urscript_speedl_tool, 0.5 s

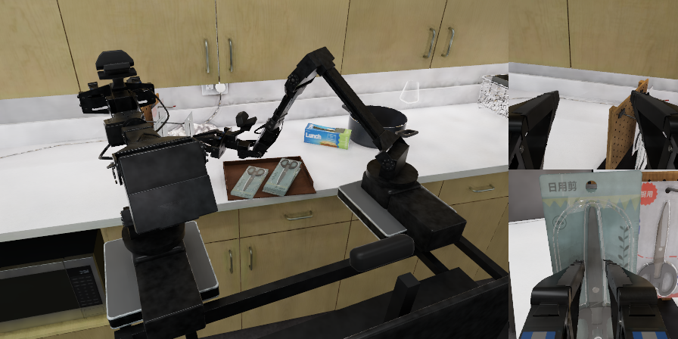R -190 541 1064, -97 -11 21, 21 0 98, 19. L -326 281 823, -43 -5 90, 90 1 43, 65. Camera 747, 0 53 85, 100 0 0

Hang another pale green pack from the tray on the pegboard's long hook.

speedl(in_tool([-0.001, 0.000, -0.001, 0.00, 0.00, 0.00]), a=5) # right
rq_move(204) # right
speedl(in_tool([0.000, 0.000, 0.000, 0.00, 0.00, 0.00]), a=5) # left
rq_move(0) # left
